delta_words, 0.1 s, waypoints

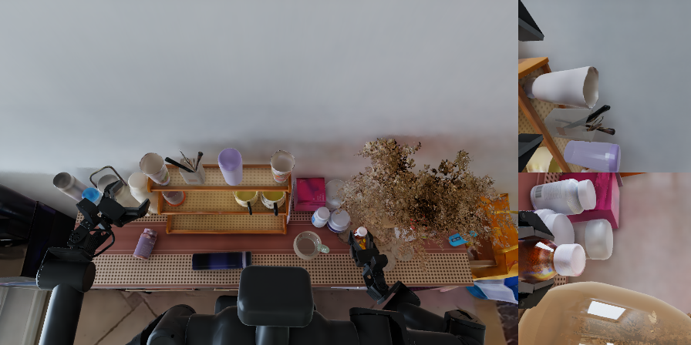R 371 1218 274, -14 18 97, 99 0 15, 47. L -384 920 347, 53 17 83, 84 1 -54, 103. Camera 1302, -1 92 40, 100 1 0

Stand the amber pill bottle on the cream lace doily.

R right 4 down 10 away 10 tipaway 0 close 46 L left 1 up 1 away 1 tipaway 0 close 1
